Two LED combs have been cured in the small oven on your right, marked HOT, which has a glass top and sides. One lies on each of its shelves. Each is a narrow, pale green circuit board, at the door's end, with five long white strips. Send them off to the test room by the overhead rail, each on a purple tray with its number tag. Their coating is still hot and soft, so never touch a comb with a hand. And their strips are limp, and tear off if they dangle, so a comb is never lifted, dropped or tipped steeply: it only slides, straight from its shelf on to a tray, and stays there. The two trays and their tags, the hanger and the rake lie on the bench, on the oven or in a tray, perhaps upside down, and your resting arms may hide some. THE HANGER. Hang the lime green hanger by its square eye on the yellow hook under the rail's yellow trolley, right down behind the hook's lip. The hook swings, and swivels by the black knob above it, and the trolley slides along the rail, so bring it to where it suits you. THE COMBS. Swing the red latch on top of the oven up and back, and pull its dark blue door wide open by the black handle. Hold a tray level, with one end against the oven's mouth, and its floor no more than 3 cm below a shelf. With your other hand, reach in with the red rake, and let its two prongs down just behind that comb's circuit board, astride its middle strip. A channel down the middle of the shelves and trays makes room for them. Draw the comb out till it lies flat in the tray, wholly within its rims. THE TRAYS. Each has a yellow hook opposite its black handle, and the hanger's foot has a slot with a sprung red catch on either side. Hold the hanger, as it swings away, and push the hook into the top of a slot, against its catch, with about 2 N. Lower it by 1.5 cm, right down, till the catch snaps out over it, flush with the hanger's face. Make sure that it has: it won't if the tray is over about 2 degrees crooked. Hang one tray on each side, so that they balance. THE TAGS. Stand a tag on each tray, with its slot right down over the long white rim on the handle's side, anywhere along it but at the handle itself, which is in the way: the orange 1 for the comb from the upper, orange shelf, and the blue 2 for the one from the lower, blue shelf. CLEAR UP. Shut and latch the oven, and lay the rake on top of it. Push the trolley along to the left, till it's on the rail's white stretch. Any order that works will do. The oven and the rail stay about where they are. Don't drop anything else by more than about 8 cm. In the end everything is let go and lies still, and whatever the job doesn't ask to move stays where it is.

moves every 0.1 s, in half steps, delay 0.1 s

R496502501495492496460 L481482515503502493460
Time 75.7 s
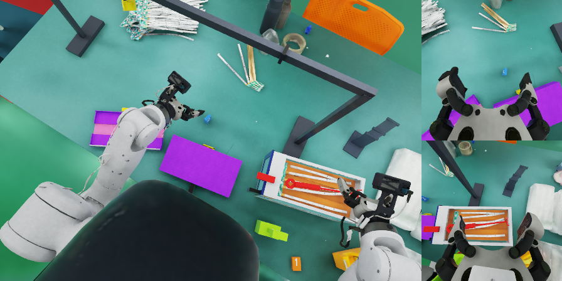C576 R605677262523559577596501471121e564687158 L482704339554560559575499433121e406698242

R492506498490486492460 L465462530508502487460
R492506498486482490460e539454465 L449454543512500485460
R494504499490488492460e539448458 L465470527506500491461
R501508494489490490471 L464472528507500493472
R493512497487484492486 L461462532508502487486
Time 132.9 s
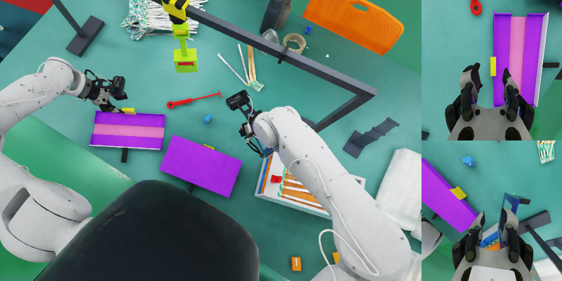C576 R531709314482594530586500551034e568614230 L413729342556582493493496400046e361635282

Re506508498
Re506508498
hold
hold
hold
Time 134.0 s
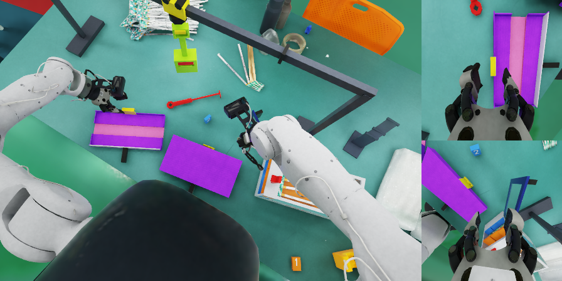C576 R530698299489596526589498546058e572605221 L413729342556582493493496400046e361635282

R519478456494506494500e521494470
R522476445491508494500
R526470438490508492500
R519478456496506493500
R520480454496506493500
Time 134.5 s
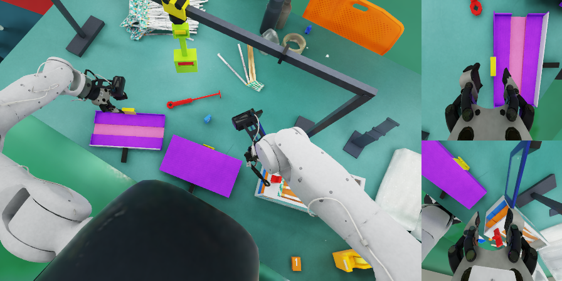C576 R536692287496598520591495540058e576600212 L413729342556582493493496400046e361635282

R524478441491506494500
R528474436490508492500
R521480455496506493500e516496466
R520484454495504496500e519502464
R521486441492506495500
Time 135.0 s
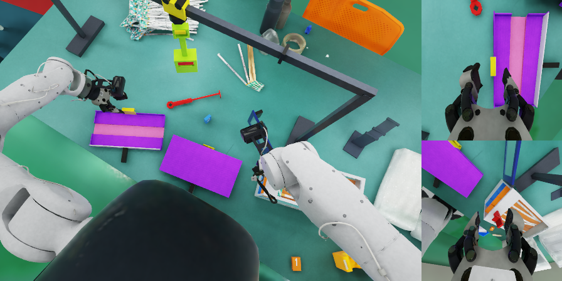C576 R542688274503599514593492536058e579597203 L413729342556582493493496400046e361635282

R527484432493508493500
R519488452495506496500
R519494452496504498500
R523496440493504497500
R528496429493506497500
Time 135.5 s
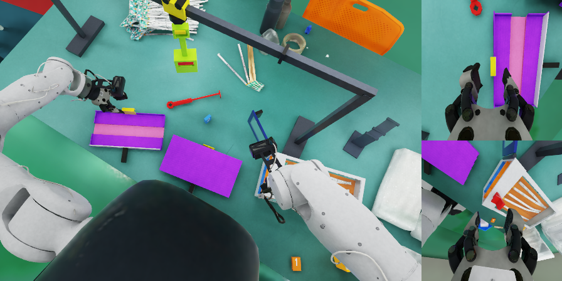C576 R548686259508599507595491531058e582596193 L413729342556582493493496400046e361635282

R520496454496504498500
R519504452497502499500
R523510440494502499500
R524512427493504500500
R516506451
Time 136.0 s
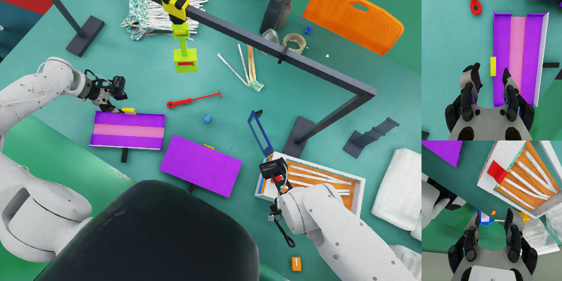C576 R554687244509600502595490528058e585598180 L413729342556582493493496400046e361635282

R514512452497502502500
R521522444
R521528434496502505500e505522430
R512518452e498508449
R515520457497504502500
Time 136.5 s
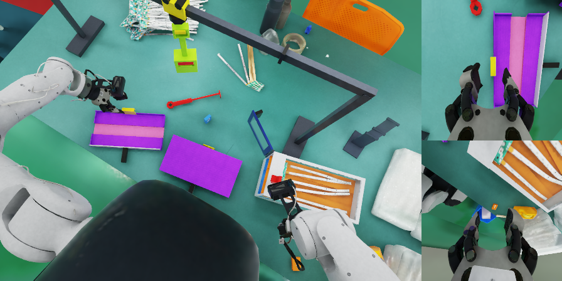C576 R558692231507600499596494527058e587603166 L413729342556582493493496400046e361635282

R519530449494504502500
R520538439492504503500
R512526459495504503500
R510530460495506503500e494508473
R518540455494506502500e492500477
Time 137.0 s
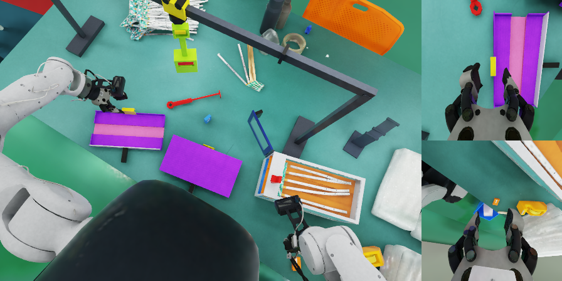C576 R563700220506600494597496523058e587609156 L413729342556582493493496400046e361635282

R523546447489508502500
R515532464492506503500
R513536468491508501500
R518548465490510499500e501488516
R519560456487512502500e504488521
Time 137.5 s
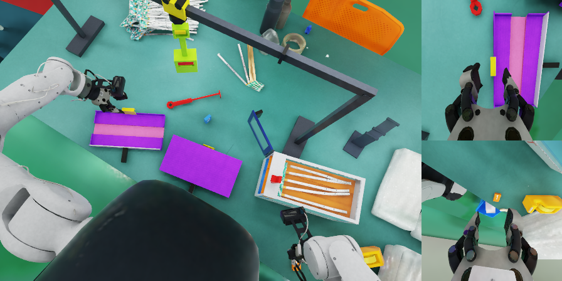C576 R568710210504599486599499516058e587611154 L413729342556582493493496400046e361635282

R518542465488508500500
R515544469490508499500
R517554467488512500500
R515560461484514501500
R511544473488508500500
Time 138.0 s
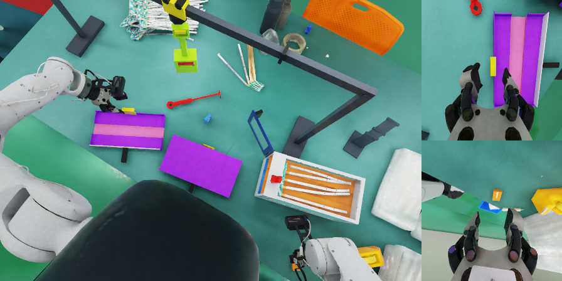C576 R572723202502597475600500506058e588612158 L413729342556582493493496400046e361635282

R509538477491506501500
R511536481493506500500
R511532481493506500500
R507526486494504499500
R505520490496504501500
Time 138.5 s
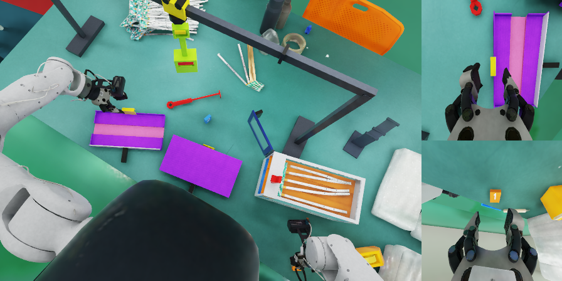C576 R575731197500595469600500500058e590616162 L413729342556582493493496400046e361635282

R503516491
R505514492497502499500
R503512493
R502510496497502499500
R502510496
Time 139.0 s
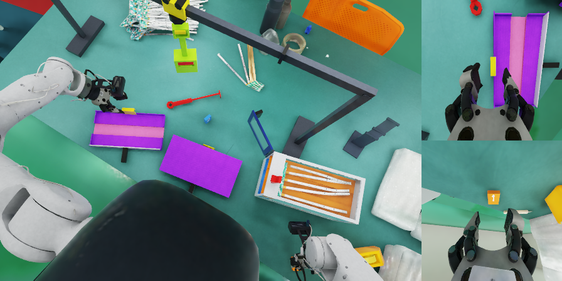C576 R576735195499594467600500498058e591618164 L413729342556582493493496400046e361635282

R504510495498502501500
R502506496
hold
hold
hold
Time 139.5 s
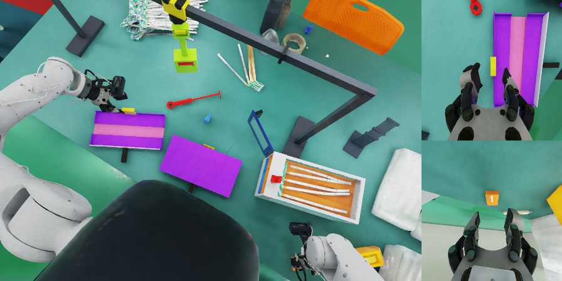C576 R576736194499594466600500497058e592619166 L413729342556582493493496400046e361636282

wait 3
R500524500 L508520497
R502548499 L516538495503502501500
R501550494 L517542494
R498542494 L511534495
R499524496497500499460 L508530497
R499508496497500499460 L508530497e509514506
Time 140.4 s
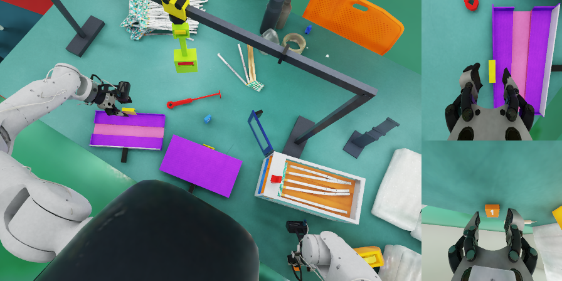C576 R576746194498594466600501497046e593623170 L416737341556583493492497400046e362641282

R502500499499500498460 L506520498501500497460e507504507
R503500501500500500472 L503506501502500499460
R501500502500500500472 L501500502500498500467
R503500501500500500472 L500500500500500500486
L500500500500500500486
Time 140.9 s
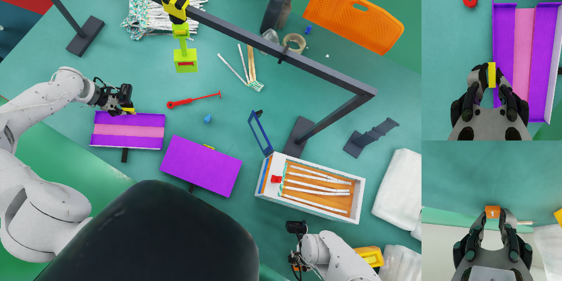C576 R576746194498594466600501497029e593623170 L416740341556582494492498400015e362642283

L500500500500500500486
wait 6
R488474510508498502490
R475448521515496505490
R475452524516498506490
R472474530519498507490e489514436 L506470498
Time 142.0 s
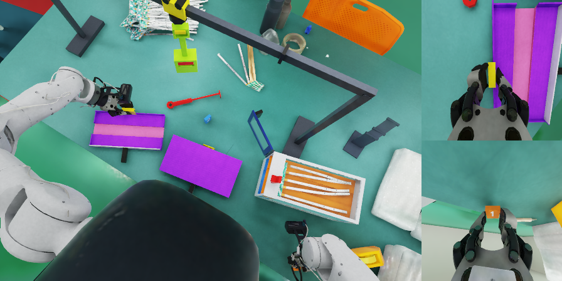C576 R573739196497596472600503499029e591622163 L416740341556582494492498400015e362640283

R464490533523498509490e487526437 L511440498
R455494537525498512490 L510426501
R457494537527498511490 L524438494
R459492539527496511490 L542446487500498500490
R457492540527496511490 L552448485
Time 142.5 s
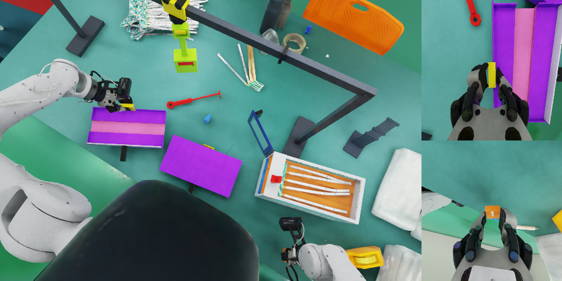C576 R564737205489599492599512504029e589625151 L422725339557582494494497400015e360631282

R460492541527498509490 L555454486
R460490541526498507490 L562460486503498501490
R460490538525496505490 L566464483
R459490539525496505490 L569468481
R459488539525498505490 L570472483501500497490
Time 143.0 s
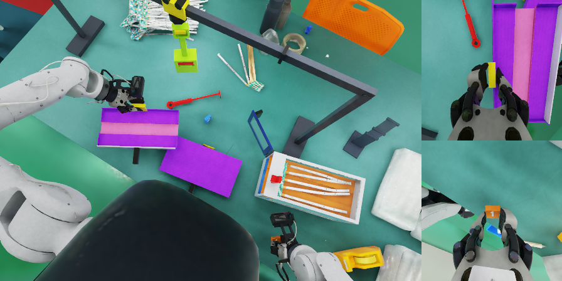C576 R554735215482597515598516510029e587626147 L437716335555583496495498400015e360626282

R458488542525498505490 L576474481
R475494524515498505490 L546484489
R473492525515500505490e501504502 L548486490501498497490
R467488538521500503490 L558488486
R457486545525500502490 L578482477501498497490
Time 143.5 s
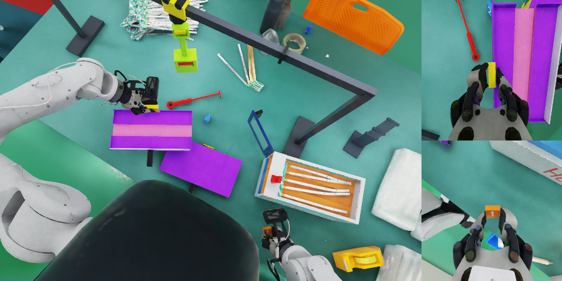C576 R547733224479592533598517514029e586628146 L451713332556583497497498400015e361632284

R470492527517500503490 L549486487
R470488531517502503490 L551486486
R467482545522502500490 L561490487
R457476554525504502490 L581484478499500496490
R470486534517504503490 L549488487
